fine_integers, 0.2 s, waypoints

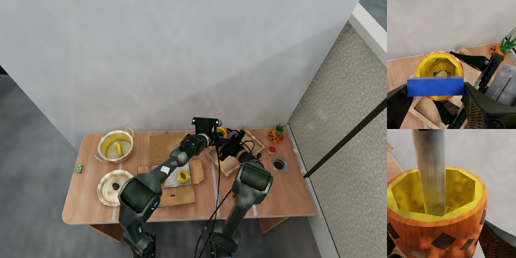R 435 -192 103, 83 45 -34, 56 -62 55, 82. L 390 -143 188, 59 -45 -68, -33 -89 31, 56. Camera -122 -37 1001, 56 -2 -83, -3 -100 0
43468,-19205,10350,21259,13374,17609,8180,38997,-14315,18811,25327,-2872,9623,5584

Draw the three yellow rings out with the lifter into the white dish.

43473,-19168,10343,21252,13393,17603,5998,38663,-13359,20293,25325,-2837,9648,4032
